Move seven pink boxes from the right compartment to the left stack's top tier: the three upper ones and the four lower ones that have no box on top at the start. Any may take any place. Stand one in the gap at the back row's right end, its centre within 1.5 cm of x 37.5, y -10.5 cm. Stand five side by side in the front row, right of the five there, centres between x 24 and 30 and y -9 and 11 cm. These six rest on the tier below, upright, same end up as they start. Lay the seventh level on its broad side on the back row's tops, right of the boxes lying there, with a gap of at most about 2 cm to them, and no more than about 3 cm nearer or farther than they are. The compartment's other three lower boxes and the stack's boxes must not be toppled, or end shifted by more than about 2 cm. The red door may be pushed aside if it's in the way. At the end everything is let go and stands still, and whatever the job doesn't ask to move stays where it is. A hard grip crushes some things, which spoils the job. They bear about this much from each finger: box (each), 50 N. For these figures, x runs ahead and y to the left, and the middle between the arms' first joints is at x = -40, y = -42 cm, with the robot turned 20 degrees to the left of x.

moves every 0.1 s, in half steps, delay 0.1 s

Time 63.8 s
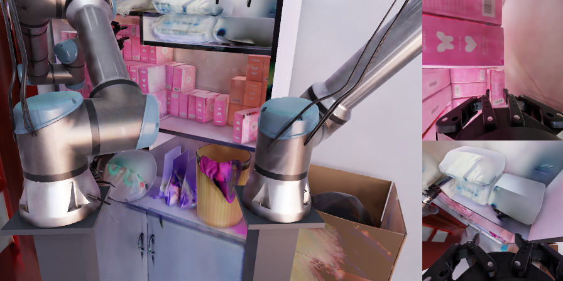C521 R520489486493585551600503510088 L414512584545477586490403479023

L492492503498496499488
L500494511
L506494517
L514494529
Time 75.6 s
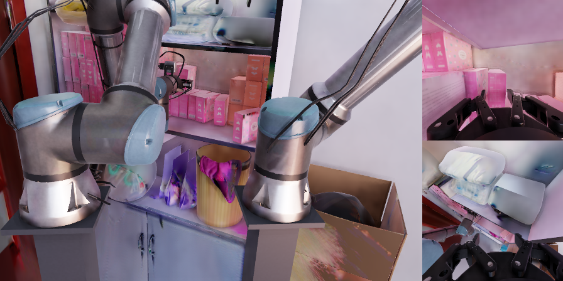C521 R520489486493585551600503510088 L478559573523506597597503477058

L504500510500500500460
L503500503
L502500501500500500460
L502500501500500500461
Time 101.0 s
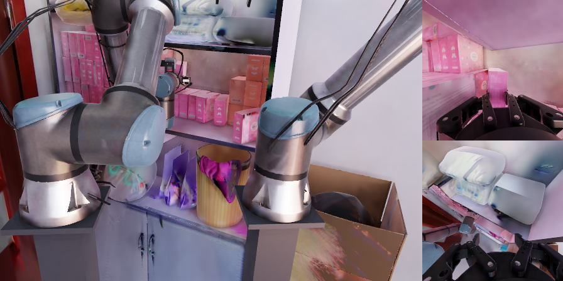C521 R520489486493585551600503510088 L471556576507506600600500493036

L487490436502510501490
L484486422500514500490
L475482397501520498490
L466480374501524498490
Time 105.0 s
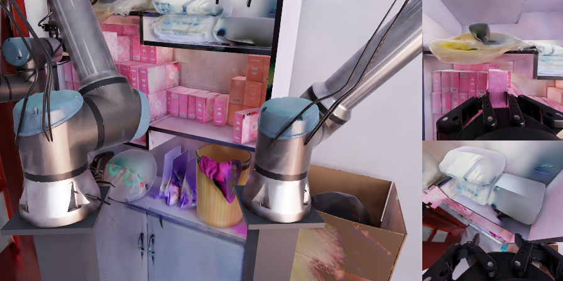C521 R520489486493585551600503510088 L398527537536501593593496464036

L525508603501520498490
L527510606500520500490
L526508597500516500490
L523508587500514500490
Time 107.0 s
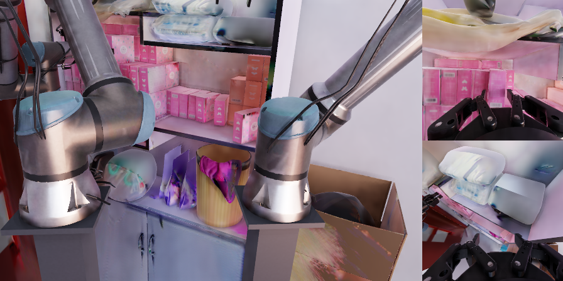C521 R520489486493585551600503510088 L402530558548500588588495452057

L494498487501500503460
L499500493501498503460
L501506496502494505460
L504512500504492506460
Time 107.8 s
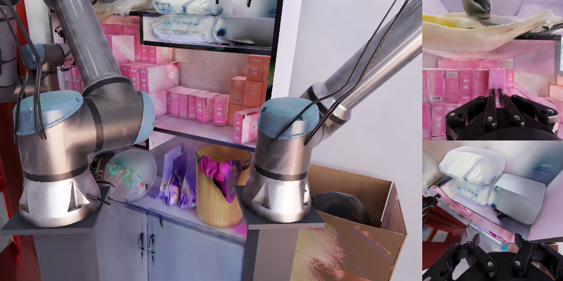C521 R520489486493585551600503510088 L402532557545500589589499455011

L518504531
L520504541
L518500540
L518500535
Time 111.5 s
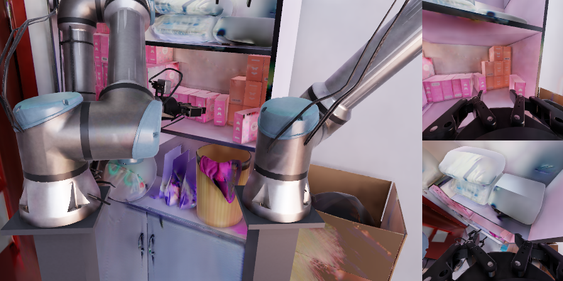C521 R520489486493585551600503510088 L504572497569515571571500430070

L627548426497514503500
L596536444499510504500
L560522464499506502500
L535512477
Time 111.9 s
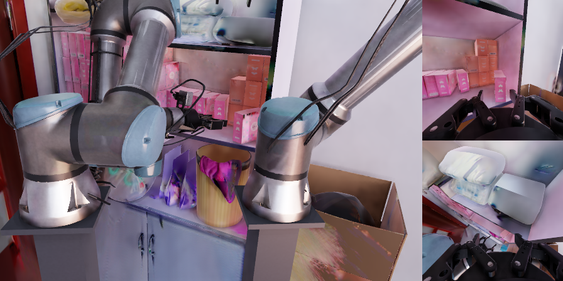C521 R520489486493585551600503510088 L518578489572517567568500427070

L518506488
L509502495
L503500497
hold
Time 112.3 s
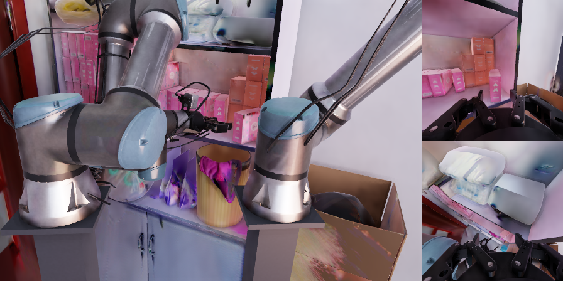C521 R520489486493585551600503510088 L521579487573518566567500426070

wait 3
L505508504501500498500
L508514507
L522536520505502493500
L536554529508502490500
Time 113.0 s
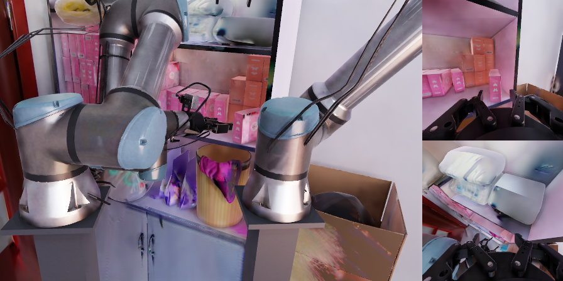C521 R520489486493585551600503510088 L522580487573517566567500426070

L550560542509504489500
L560562550511504489500
L562546551508502490500
L560532550505502493500
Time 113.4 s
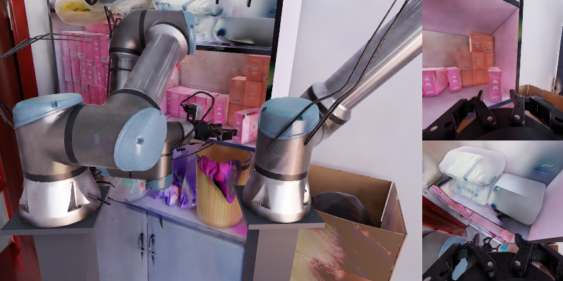C521 R520489486493585551600503510088 L527587492575511566566500425070

L552518542
L543510537
L537504532
L532502528
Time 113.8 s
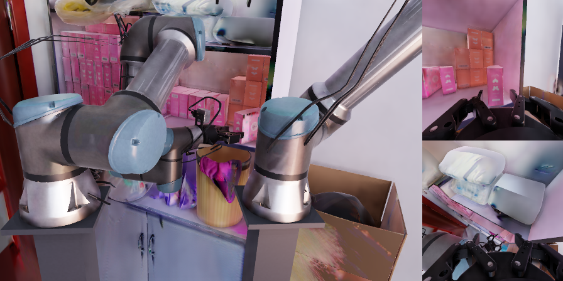C521 R520489486493585551600503510088 L533589497575509565566499425070

L528500526
L524498525
L519496518502500501460
L513496512502500501460
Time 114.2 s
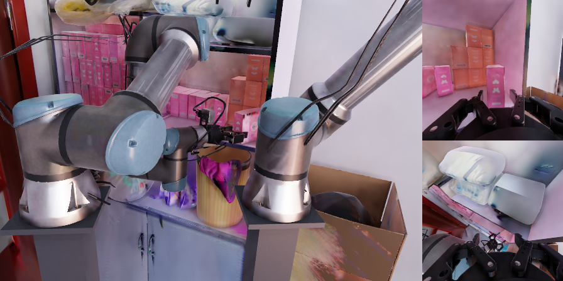C521 R520489486493585551600503510088 L537590500575509565566499425070

L506496507502500501460
L503496503
L501496503500500500460
L499496502500500500460
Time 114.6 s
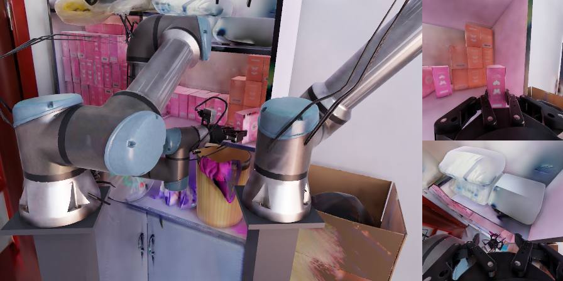C521 R520489486493585551600503510088 L537590500575509565566500425039

L498492499500500500463
L494488498500500500463
L493484495500500500463
L491484494
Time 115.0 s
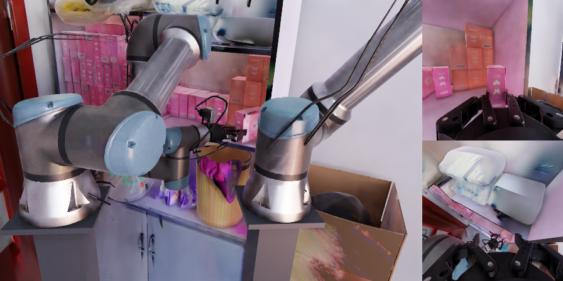C521 R520489486493585551600503510088 L537589500575509565566500425037

L493488495
L495492496
L497496497
L497498497
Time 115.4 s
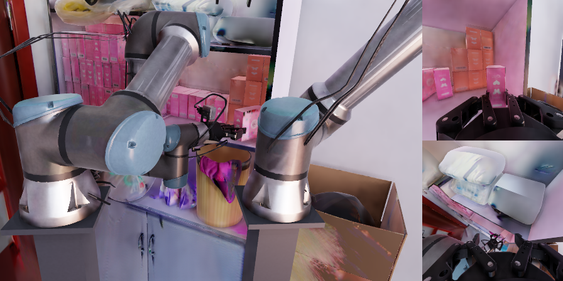C521 R520489486493585551600503510088 L537587500575509565566500425037

hold
hold
hold
hold
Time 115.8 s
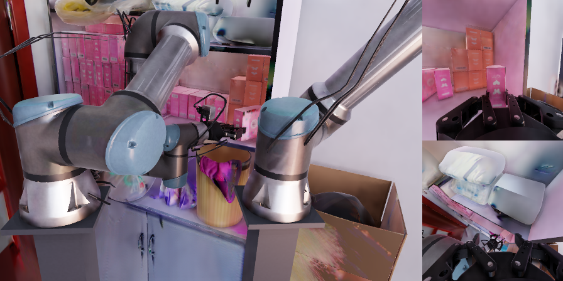C521 R520489486493585551600503510088 L536587500575509565566500425037

hold
L490496503500498500490
L480492503500496500490
L448480505500492500490
L422470505501486498490
L380454508501480498490
L347440510503474499490
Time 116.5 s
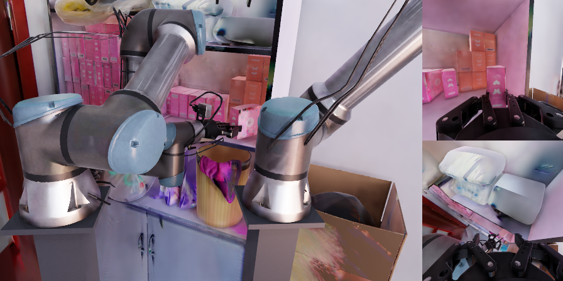C521 R520489486493585551600503510088 L529584500572509568569500427037

L316428512503470499490
L295420512503466499490
L281416513503464497490
L275412513503464497490
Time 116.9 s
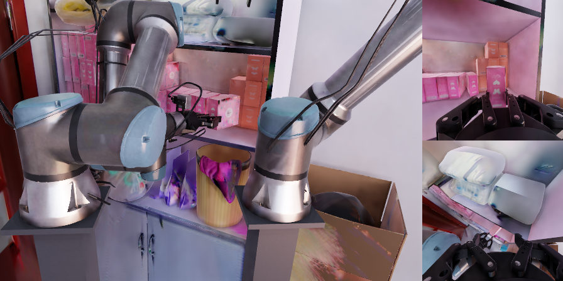C521 R520489486493585551600503510088 L507576502563507577577500437037

L273412512503464497490
L271410511503464497490
L271410511503464497490
L271410511504462495490
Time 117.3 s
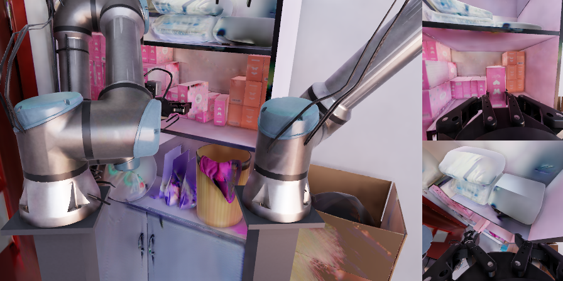C521 R520489486493585551600503510088 L479565504551506586586500449037

L272408514506462496490
L272408516507462494490
L275404524509464493490
L279402530510466491490
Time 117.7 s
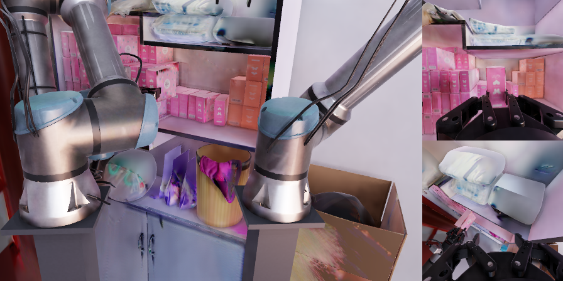C521 R520489486493585551600503510088 L452554506537502593593499463037

L306404543512474492490
L331404555512478492490
L376408573509490493490
L411410587509498495490
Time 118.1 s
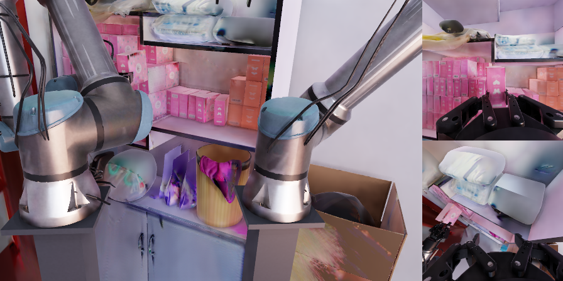C521 R520489486493585551600503510088 L432544510527497596596498473037

L455418611503512499490
L491424630499522502490
L523444636496528505490
L544460636493530506490
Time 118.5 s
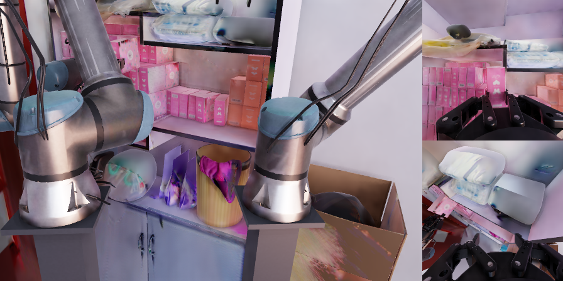C521 R520489486493585551600503510088 L424534525531496595595497469037

L553478625491526507490
L558490612491524507490
L554496597493516506490
L550500585494512504490
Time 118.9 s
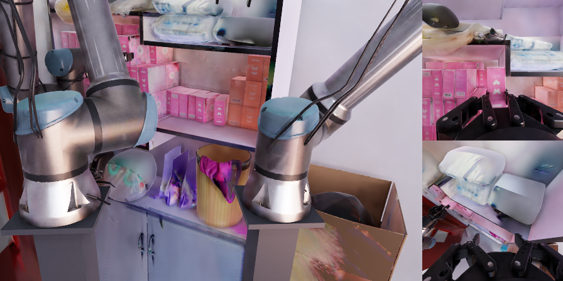C521 R520489486493585551600503510088 L430531538541499591591498459037

L544504572497508503490
L539506563
L535506557
L532506554
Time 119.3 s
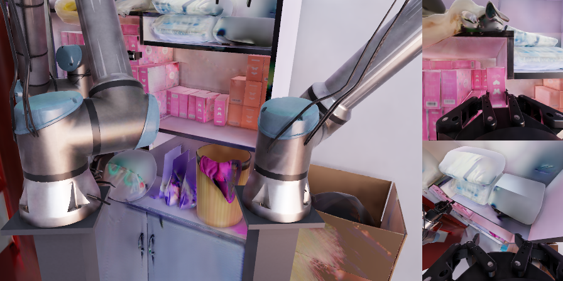C521 R520489486493585551600503510088 L436531548544501590590499456037

L527506550
L525504545
L519504533
L513504522
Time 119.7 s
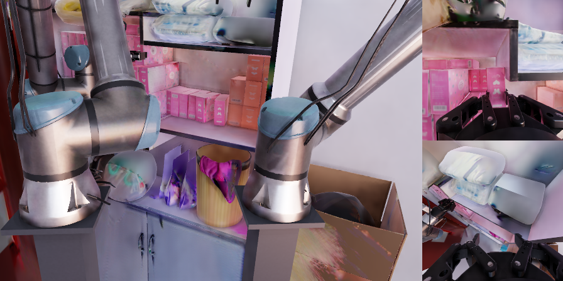C521 R520489486493585551600503510088 L439531553545501589590500455037

L507504514
L503504508
L502502505
L501502503
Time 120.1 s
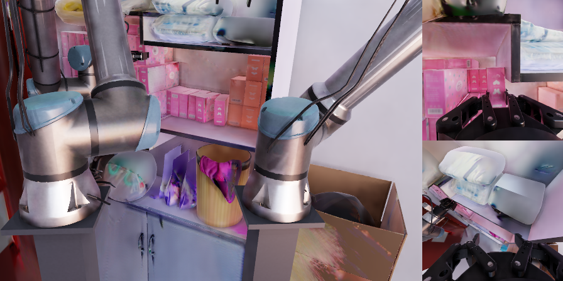C521 R520489486493585551600503510088 L440532555545501589589500455037

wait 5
L500500500
L501500503501500496490
L502500505
L504500506504500495490
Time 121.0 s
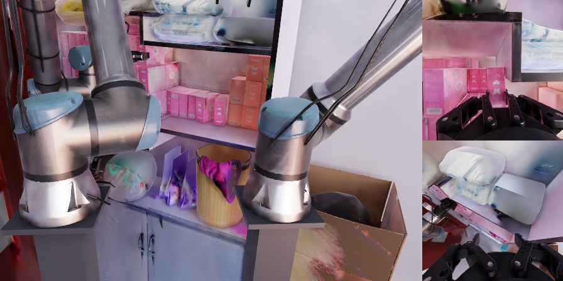C521 R520489486493585551600503510088 L440532555545501589589499455037

L504500506
L504500506
L504500506
L503500508
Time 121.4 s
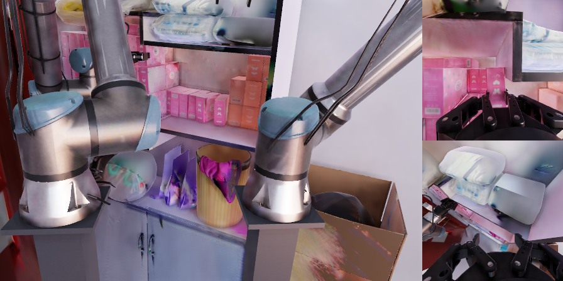C521 R520489486493585551600503510088 L440532556545499589589498455037

L505500509
L504500506
L504500506
L504500506
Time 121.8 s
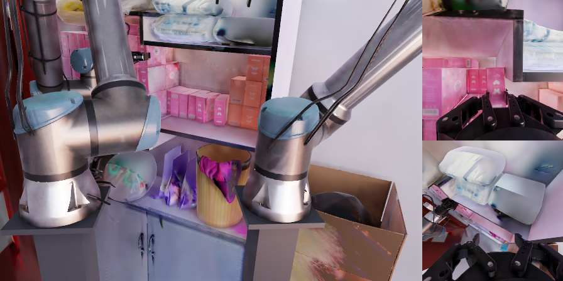C521 R520489486493585551600503510088 L441532556545499589589498455037

L503500508
L503500508
L503500508
L502500505
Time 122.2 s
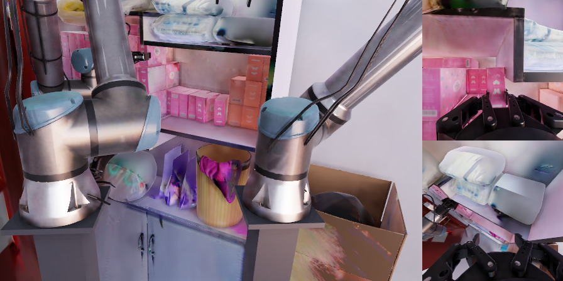C521 R520489486493585551600503510088 L441532557545499589589498455037

L503500503
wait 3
L504500510
L508500518
L515500532
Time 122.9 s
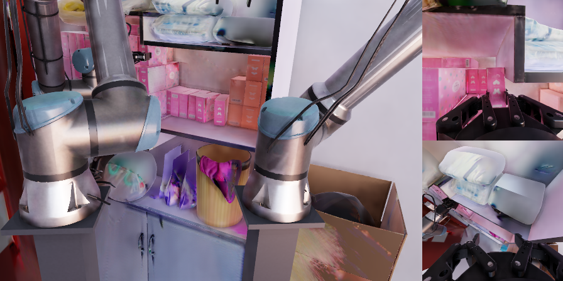C521 R520489486493585551600503510088 L442532558545499589589498455037

L520500542503498499490
L523500550
L525502555
L527502556
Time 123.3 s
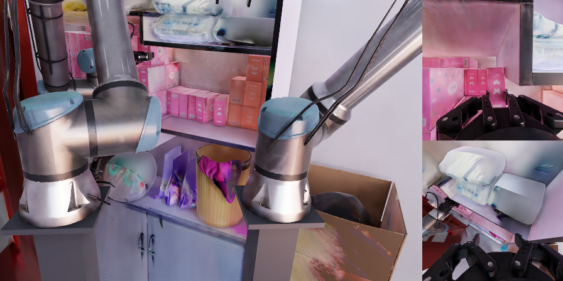C521 R520489486493585551600503510088 L444532562544498590590498456037

L528502559
L528502559503500499490
L528500559
L526500554
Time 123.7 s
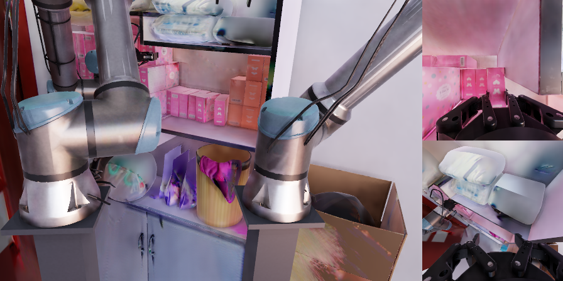C521 R520489486493585551600503510088 L447532570544497590590498456037

L524500548
L516500535501500498520
L511502522501500498520
L506502513501500498520
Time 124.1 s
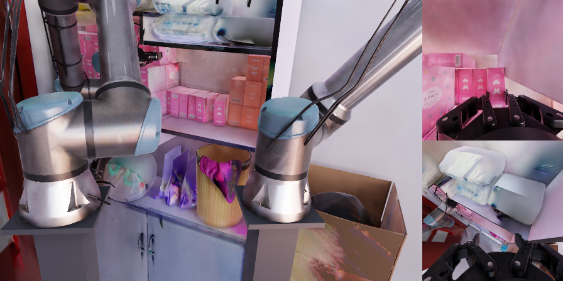C521 R520489486493585551600503510088 L450532576544497590590498456037

L502502505500500500520
L494500489500500500516
L487500473
L482500460
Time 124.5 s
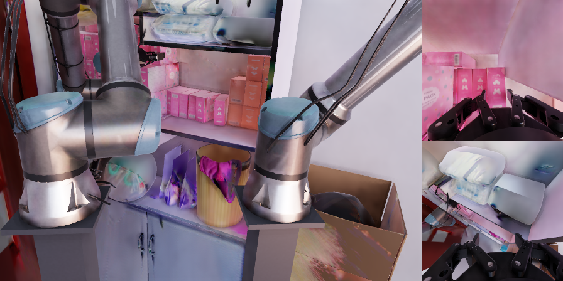C521 R520489486493585551600503510088 L450533576544497590590497456057

L476496452
L480494459502500501494
L485494468502500501494
L490496481500500500460
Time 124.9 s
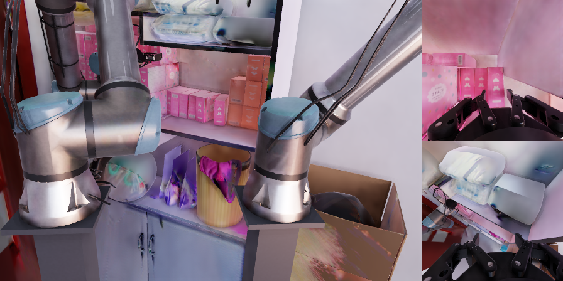C521 R520489486493585551600503510088 L448533571544497590590498456057

L494496489499502502460
L494498498499504504460
L497498503495506507460
L497498503495508507473
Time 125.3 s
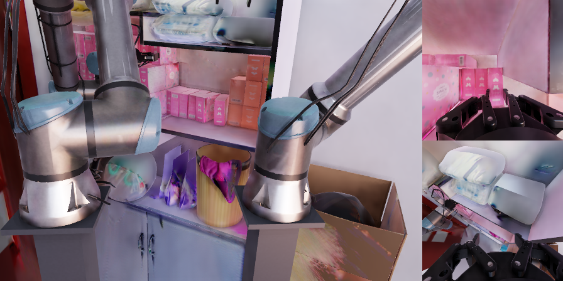C521 R520489486493585551600503510088 L447533570545497589589498455030

L498498506496506505488
L504496512499506504500
L507496520
L514496529
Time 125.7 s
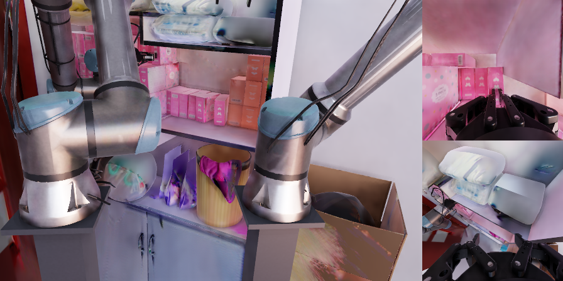C521 R520489486493585551600503510088 L447533571547500588588499453011

L521500539
L523502544
L525502545
L521502539
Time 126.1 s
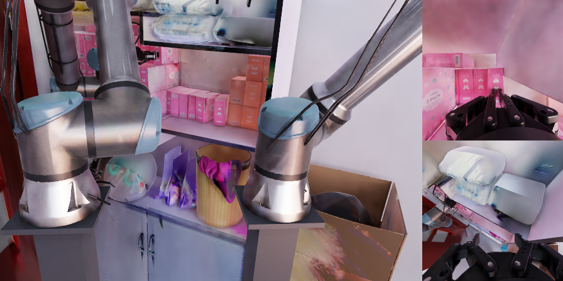C521 R520489486493585551600503510088 L449532575548500588588500452011

L519502533
L512502524
L509502516
L505502509
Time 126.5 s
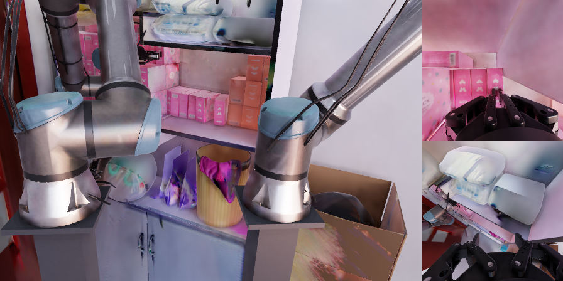C521 R520489486493585551600503510088 L451532579548500588588500452011

L502502505
L501502503
hold
hold
